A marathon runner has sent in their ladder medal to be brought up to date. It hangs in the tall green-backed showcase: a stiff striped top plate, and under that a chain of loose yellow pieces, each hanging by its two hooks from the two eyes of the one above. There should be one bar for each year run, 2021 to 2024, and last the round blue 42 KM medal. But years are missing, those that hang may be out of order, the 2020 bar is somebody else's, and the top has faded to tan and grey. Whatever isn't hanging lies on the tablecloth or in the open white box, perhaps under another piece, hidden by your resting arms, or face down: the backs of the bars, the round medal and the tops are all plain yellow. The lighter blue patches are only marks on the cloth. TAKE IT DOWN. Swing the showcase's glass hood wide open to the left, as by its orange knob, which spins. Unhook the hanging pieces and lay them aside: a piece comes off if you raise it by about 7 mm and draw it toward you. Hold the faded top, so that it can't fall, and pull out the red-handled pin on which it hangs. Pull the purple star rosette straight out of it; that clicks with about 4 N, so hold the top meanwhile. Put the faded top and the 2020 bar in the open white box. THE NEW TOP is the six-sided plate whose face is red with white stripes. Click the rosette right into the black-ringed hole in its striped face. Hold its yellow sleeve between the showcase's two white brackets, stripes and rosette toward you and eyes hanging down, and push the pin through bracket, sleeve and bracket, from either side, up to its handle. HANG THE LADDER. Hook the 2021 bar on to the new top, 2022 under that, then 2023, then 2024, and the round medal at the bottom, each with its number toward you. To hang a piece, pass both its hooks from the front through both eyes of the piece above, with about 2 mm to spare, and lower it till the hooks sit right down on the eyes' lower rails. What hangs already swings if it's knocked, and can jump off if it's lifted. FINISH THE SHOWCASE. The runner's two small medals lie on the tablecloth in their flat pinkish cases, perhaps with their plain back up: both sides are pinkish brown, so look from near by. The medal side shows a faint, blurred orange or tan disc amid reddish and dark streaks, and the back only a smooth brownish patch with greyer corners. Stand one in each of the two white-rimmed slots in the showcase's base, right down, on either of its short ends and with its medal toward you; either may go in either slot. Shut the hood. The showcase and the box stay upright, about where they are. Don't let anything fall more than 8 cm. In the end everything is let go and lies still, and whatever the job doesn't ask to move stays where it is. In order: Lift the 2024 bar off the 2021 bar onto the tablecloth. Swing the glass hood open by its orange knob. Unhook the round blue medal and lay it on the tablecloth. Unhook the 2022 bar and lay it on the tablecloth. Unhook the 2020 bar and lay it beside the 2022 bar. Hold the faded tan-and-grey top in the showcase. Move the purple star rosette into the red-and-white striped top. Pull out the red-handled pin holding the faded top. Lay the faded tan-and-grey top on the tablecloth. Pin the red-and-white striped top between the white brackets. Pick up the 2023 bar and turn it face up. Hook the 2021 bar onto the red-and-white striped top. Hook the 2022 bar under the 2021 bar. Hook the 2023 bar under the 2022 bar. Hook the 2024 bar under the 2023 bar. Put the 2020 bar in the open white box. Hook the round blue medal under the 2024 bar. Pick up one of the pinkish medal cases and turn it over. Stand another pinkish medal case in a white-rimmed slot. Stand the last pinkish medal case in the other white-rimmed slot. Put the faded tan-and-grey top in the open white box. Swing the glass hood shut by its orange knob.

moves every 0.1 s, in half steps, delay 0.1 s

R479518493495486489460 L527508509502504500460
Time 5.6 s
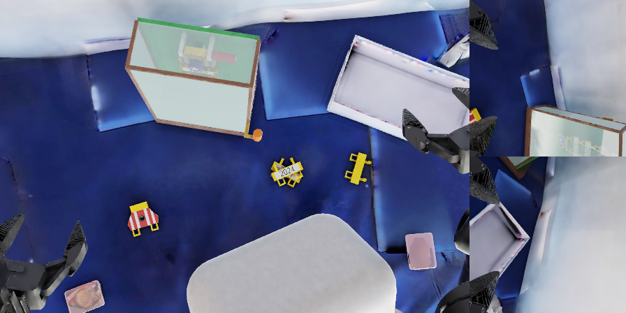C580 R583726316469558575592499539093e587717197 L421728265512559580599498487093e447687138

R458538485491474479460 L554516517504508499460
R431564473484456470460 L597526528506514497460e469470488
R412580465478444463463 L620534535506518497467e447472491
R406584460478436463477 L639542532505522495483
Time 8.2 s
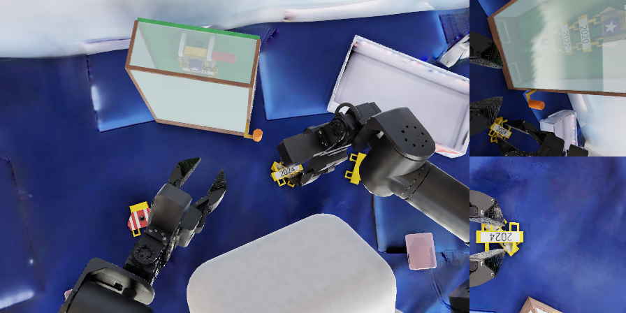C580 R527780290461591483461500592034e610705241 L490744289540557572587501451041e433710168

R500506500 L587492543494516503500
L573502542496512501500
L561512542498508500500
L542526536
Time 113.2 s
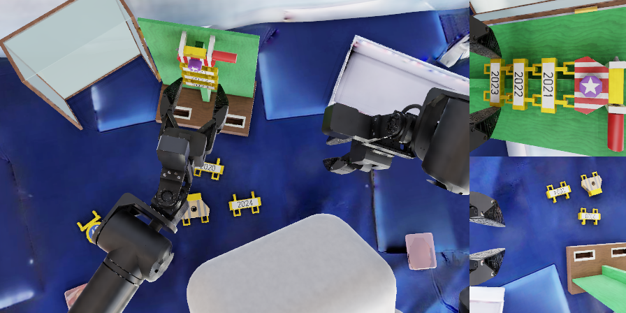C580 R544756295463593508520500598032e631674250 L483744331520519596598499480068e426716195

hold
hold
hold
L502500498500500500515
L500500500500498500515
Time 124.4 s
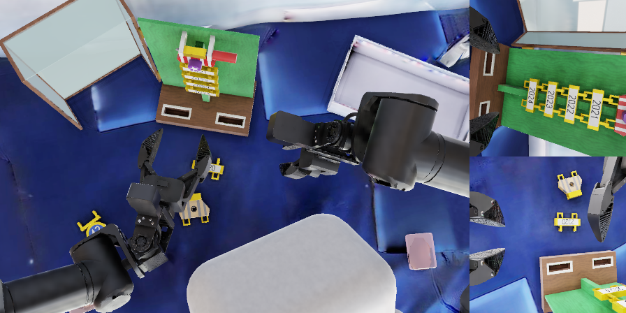C580 R520762294463593508521500598032e611692259 L471760308522531593597483483082e398692217

R382530491 L427504422432492477500
R386530490 L427506424432488481500
R390530492 L424502430435484486500
R416524493 L426502432435482490500
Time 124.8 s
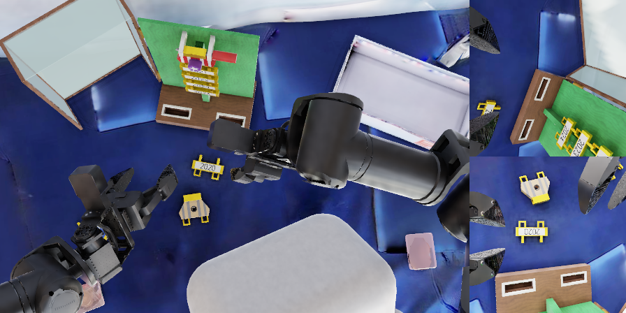C580 R496768292463592508520500598032e589703264 L456765290524571566593463506082e384670206

R442518495 L423504436435480492500
R474510501e476492515 L421502442438478498500
R492502501e496486518 L415508441437474504500
R505500507 L421512440437472506500
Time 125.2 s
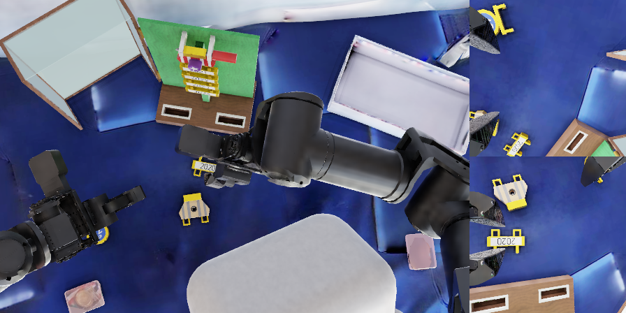C580 R485771291463592507520500598032e578704265 L440768272520595525587471539082e381659203

L423514440438474508500
L443512456453480508500
Re504486515 L457510472467484508500
Re504486515 L482506486483492504500
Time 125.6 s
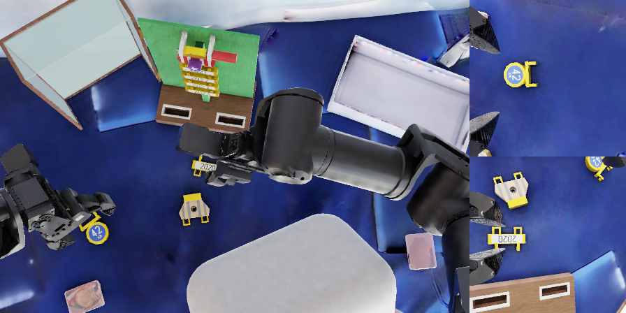C580 R485771291463592507520500598032e579703267 L426771259514598488579497561082e382661207

R503502506 L494504499e502512498
Le502510496
R499500496
hold
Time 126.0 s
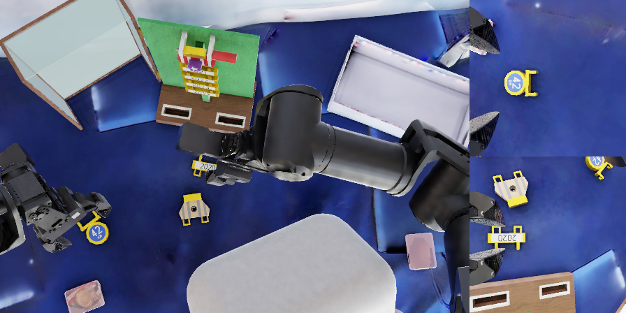C580 R486771292463593508520500598032e579702268 L425771258513598484578500563082e382662208

hold
hold
hold
hold
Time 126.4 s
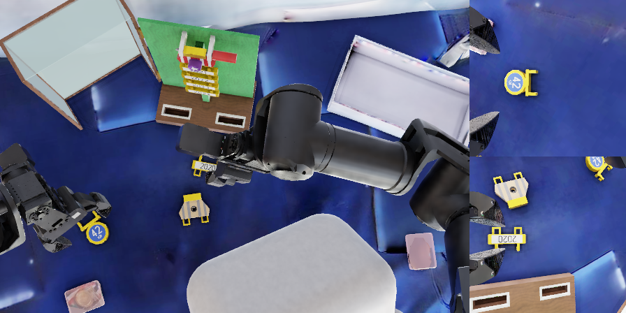C580 R486771292463593508520500598032e579701268 L425771258513598484578500563082e382663208

hold
R494526503500498500500 L504524497502500498479
R489550507 L509550493502500498479
R498560502 L507558489500500498483
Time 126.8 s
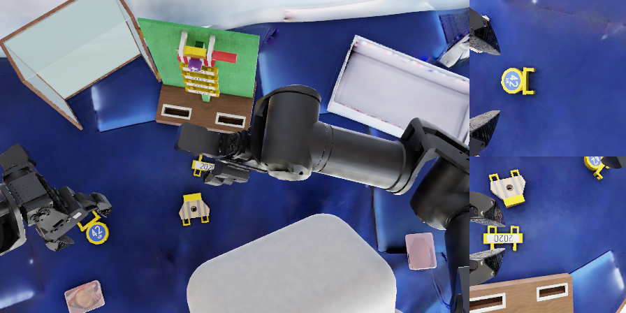C580 R484774292462592508520500598032e579701268 L425775259513598485578499562074e382664208

R500554500 L507552493500500498493
R498538498e497492508 L503536494
R501526496e499492510 L503526494
R504512502 L498514500
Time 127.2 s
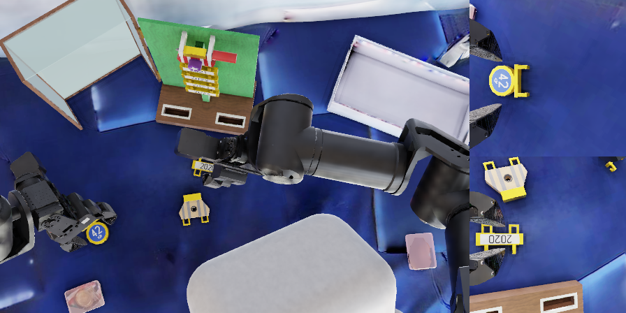C580 R483783292462592507520500598032e579701269 L426784257514598485578498562062e384668210

R502504502 L500504500
hold
hold
hold
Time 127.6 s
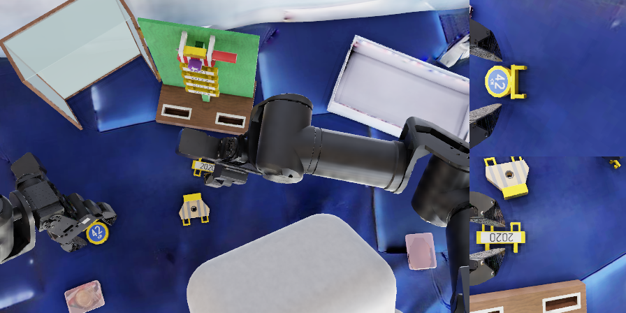C580 R484784293463593507520500598032e579700270 L426785257514598485578498562062e384669211

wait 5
R500500500500498500476 L500500500500500502472
R500500500500498500476 L500500500500500502472
R502500500500500500482 L500500500500500500479
R502502498500500500491 L500500500500500500490
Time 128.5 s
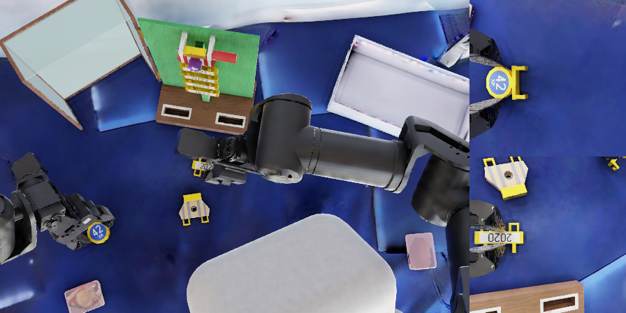C580 R484784293463593507519500598018e579700270 L426785257514598485578499562046e384668211

R502502498500500500491 L498500500500500500490
R502500498500500500491 L498500500500500500490
R502470500 L498470500
R502440500 L498438500
R525414523502504502490 L524420533525510497490
R559406540502508502490 L552416563547522494490
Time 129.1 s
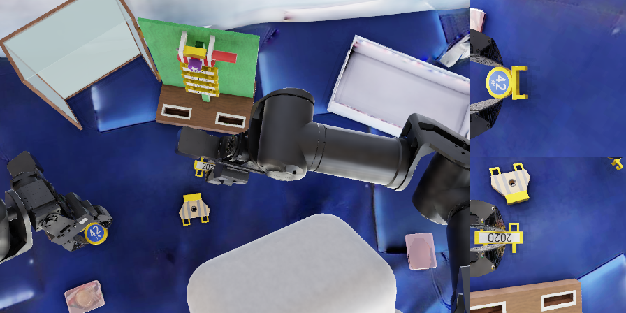C580 R486777292464593506519501598018e581699271 L427777258514598488579496561046e383665208

R593422558502512500490 L577432576559528493490
R603434563502512500490e591444514 L582452585567530494490
R615448563502512500490e598434508 L589468576567532498490
R614452569504514501490 L590480570566530502490
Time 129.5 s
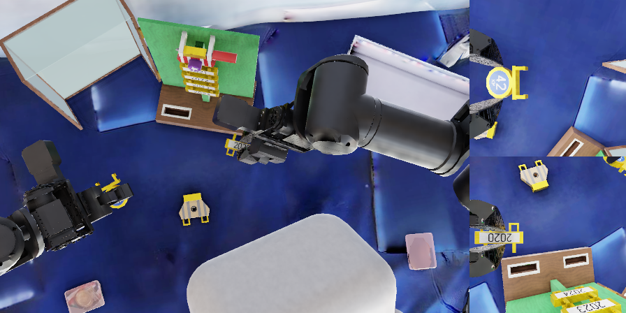C580 R505763302464593509527501596018e596691272 L441765277518594530589471535046e381660204

R617462561502514498490 L596492571566528506490
R617464563502514500490 L596502567565526510490
R621472566502514500490 L596514567565520514490
R623478566502514500490 L592526568564516518490e566640517
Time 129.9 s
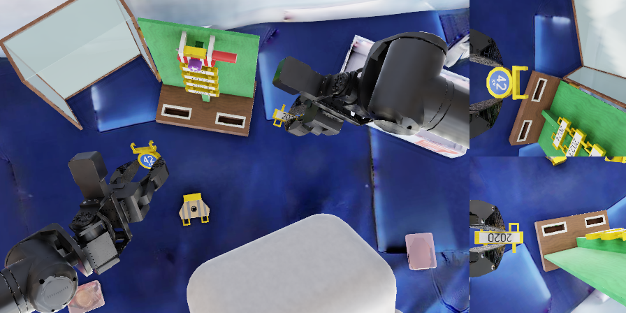C580 R529756315465593513536501593018e614679268 L459761296521568570596471500046e386673207

R625490562500514498490 L592538570564514520490e591650512
R627496563500514498490 L581544577564506522490
R625504560500514500490 L565540575550502520490
R627510561500514498490 L553534573534500514490
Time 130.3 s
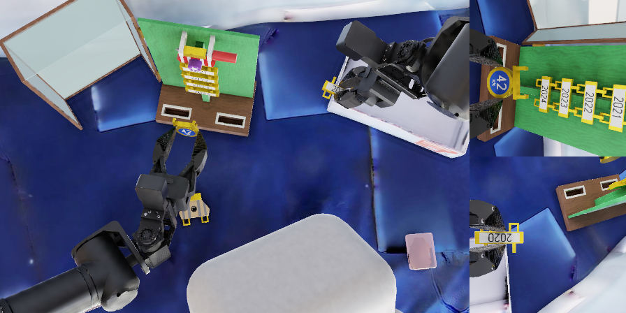C580 R554754328466593516545501590018e626669262 L477766312521531593598492481046e403699212

R601540547500512498490 L527516570517498506490
R572562535500510500490 L516504565
R535590507 L503494541e519510506
R512600498e480552497 L500494516e509506495
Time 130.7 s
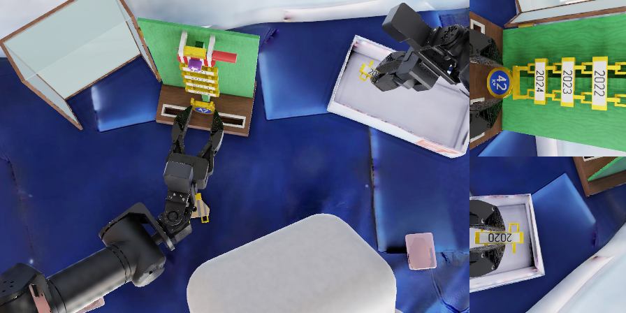C580 R573762337468593520551500586018e628669259 L483769324520521596598498480046e416709218

R495596491e476556497
R497586492
R499558496
R501536496
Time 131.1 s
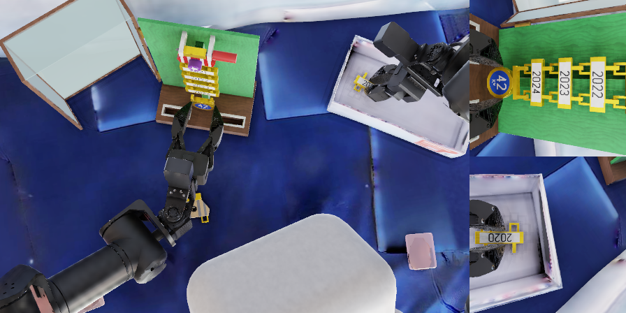C580 R573780337468593519552500586018e624677259 L482769325519521596598498480046e416709217

R498514502
R498506502
hold
hold
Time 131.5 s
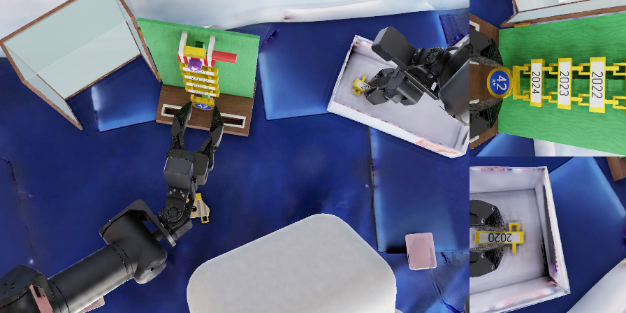C580 R573783337468593519552500586018e623679259 L482769325519521596598498481046e416709217

hold
L500500502502500502490
L499502506
L499502508
L499500510499500504490
